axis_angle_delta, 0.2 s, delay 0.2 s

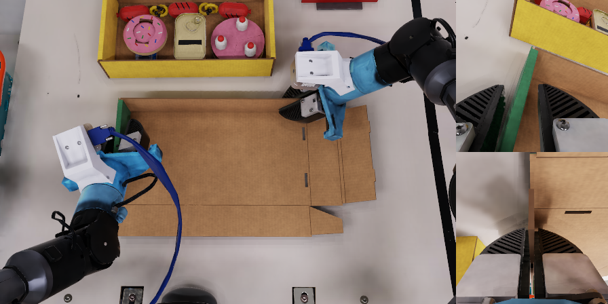R 391 -131 169, -2 61 -79, -100 0 3, 2. L 339 156 190, 84 2 -54, 21 -93 30, 32. Camera 122 -29 834, 27 1 -96, 0 -100 -1

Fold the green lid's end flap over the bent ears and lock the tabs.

right position: 0.0 0.0 -0.1; rotation: -0.67 -0.17 -0.72 0.1; gripper: 0.0
left position: 0.1 0.2 0.4; rotation: -0.54 -0.41 0.74 0.7; gripper: 3.2
